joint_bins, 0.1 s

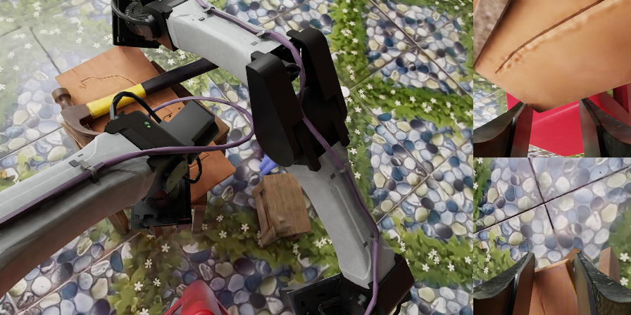R joints 22 150 125 -18 4 29, 604 -61 18, 70 20 -68, -2 -95 -31, 33. L joints -55 130 98 -58 2 -42, 208 -40 7, -2 -3 -100, -23 -97 3, 38. Camera 96 -40 589, 31 -25 -92, -31 -94 15

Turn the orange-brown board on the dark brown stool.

131 125 122 134 128 124 92 126 126 125 128 128 120 109
